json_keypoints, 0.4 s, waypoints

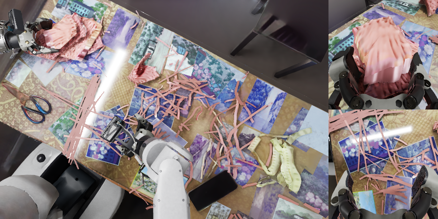R 395 -133 131, -8 63 -78, 100 2 -8, 113. L 501 289 71, 72 -62 -30, -65 -76 0, 94. Camera 493 -207 879, 4 3 -100, 59 -81 0
{"right": {"points": [404.9, -207.8, 223.8, 329.3, -134.1, 136.3, 461.7, -131.4, 125.0]}, "left": {"points": [414.1, 363.7, 106.8, 464.1, 246.2, 70.8, 537.9, 332.5, 70.3]}}

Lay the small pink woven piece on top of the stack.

{"right": {"points": [405.0, -207.7, 223.8, 328.6, -134.1, 136.4, 462.4, -131.3, 124.9]}, "left": {"points": [413.2, 363.4, 105.4, 460.9, 242.1, 69.1, 541.0, 337.6, 69.6]}}
